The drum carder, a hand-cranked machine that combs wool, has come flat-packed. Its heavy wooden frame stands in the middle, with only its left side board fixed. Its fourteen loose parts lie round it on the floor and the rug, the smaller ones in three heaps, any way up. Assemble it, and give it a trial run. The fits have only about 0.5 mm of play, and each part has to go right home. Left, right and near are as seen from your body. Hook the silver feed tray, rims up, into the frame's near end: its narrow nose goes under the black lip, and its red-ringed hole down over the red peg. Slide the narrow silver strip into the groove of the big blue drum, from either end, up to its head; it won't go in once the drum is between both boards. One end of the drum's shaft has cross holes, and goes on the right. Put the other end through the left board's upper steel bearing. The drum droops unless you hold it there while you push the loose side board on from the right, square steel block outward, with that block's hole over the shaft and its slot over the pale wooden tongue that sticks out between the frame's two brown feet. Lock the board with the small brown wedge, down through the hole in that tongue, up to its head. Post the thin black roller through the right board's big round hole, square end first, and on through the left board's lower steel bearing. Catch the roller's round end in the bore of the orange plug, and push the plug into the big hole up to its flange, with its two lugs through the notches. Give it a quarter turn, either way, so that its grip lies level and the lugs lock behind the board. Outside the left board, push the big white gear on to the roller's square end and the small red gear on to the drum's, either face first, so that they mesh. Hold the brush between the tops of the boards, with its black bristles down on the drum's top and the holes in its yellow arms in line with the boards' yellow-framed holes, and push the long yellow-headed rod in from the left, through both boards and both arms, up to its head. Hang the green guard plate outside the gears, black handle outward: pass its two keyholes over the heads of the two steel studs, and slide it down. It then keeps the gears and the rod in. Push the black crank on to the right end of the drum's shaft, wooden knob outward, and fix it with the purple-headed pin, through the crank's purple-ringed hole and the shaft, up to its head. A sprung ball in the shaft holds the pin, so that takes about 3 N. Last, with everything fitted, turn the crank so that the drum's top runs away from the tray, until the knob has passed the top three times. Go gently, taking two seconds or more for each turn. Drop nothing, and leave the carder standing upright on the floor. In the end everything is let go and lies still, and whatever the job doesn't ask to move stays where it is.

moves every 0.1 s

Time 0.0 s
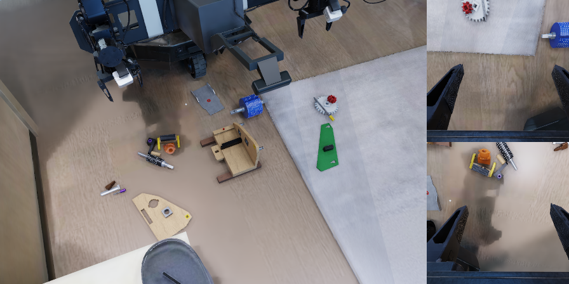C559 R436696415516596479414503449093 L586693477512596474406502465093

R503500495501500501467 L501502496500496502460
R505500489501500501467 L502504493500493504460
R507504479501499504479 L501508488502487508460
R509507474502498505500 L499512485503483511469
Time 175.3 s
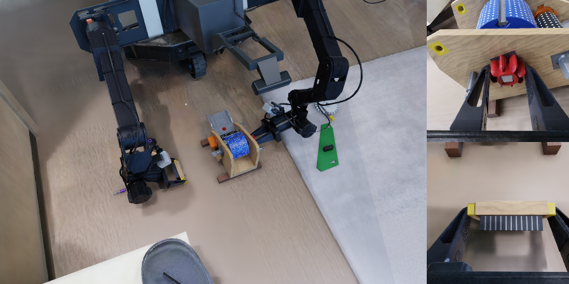C559 R472769387581548532536501407083 L534754410412515455466545582033

hold
hold
hold
R500500499500500501514 L500500500501500500514
R500500499500500501510 L500500500501500500512
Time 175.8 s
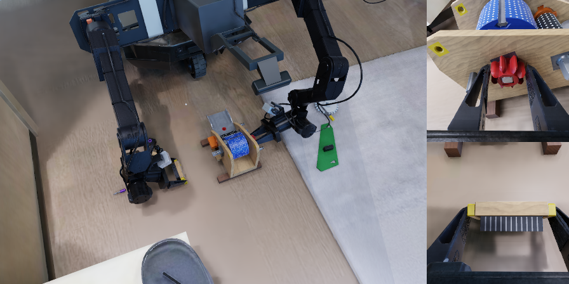C559 R472769387581549532536501407088 L534754410412515455466545583040

R500500499500500500508 L501500500500500500509
L504501500
L503502500
L502501500
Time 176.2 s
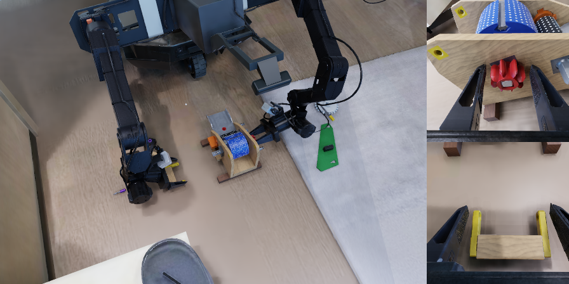C559 R472769387581549532536501407092 L534754410412515455466545583044

L502501500
hold
L509498503
L517496507
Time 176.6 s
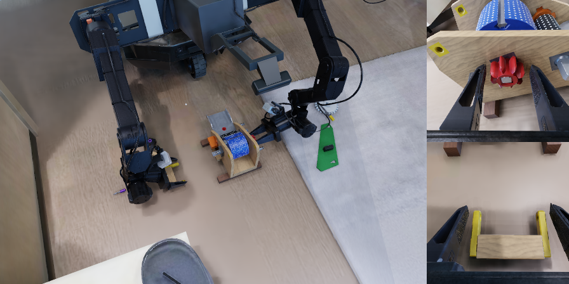C559 R472769387581549532536501407092 L535754411412515455466545583044

R492495497 L525496510503499499500
R485490494 L528495511505499499500
R478486490500500502500 L534497509515496499500
R475483489501501503500 L539500506526493499500
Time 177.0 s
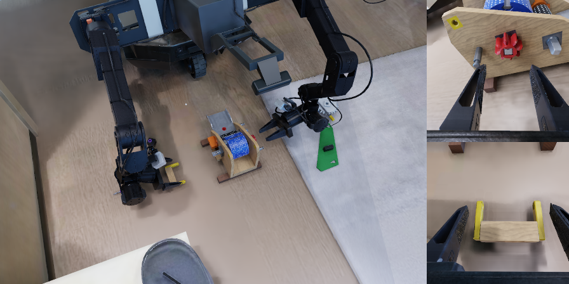C559 R467766385581549533536502407092 L547753415413522455463532587044

R475480487506506512500 L541501502533490497500
R475479486511510522500 L541502500535488497500
R482477489514513528500 L540502498535487496500
R487477492514516531500 L540504497534487494500
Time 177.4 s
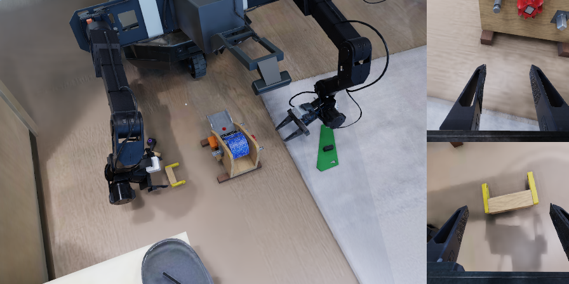C559 R458758380567567531517526405092 L563755416422548459448489585044

R493479498514516531500 L540503496532487493500
R497481501513516530500 L541502495530487493500
R501484502511516529500 L540502498530487492500
R503486502509515529500 L540502500530487491500
